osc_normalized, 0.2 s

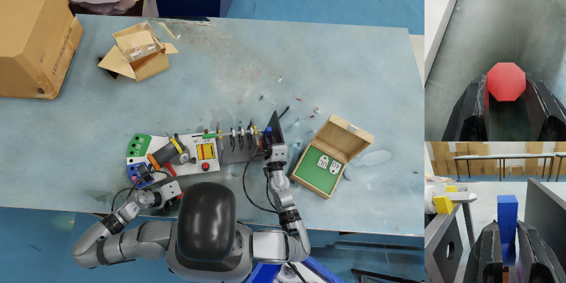R 366 -170 130, 98 20 2, 20 -98 -3, 16. L 154 119 20, 30 -63 -72, -90 -44 1, 30. Camera -30 9 983, 38 1 -92, 8 -100 2

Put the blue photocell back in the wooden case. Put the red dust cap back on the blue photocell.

[0.002, 0.002, 0.066, -0.005, 0.007, 0.000, 1.00, -0.010, -0.019, 0.120, -0.090, -0.068, -0.009, 1.00]
